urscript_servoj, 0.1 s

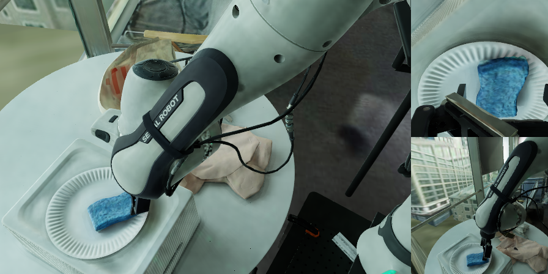R joints 22 19 3 -134 30 165 -64, 517 242 205, 14 26 -96, -87 50 0, 87. Camera 168 431 876, 36 -49 -79, -80 -59 0
servoj([0.3884, 0.3255, 0.0489, -2.3336, 0.5316, 2.8781, -1.1195])
rq_move(0)

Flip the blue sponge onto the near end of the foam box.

servoj([0.3888, 0.3979, 0.0691, -2.3088, 0.5577, 2.9355, -1.1104])
